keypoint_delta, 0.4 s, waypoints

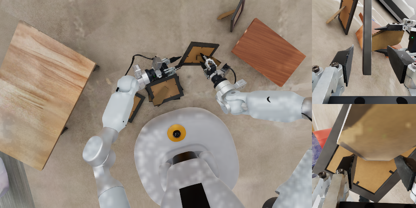R 219 982 26, -39 64 66, 13 75 -65, 50. L 116 965 13, 90 19 40, 42 -64 -64, 46. Camera 1162, -1 98 -21, 100 1 0

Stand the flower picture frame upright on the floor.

R500500500504530474494470526 L516507508503498497498504502
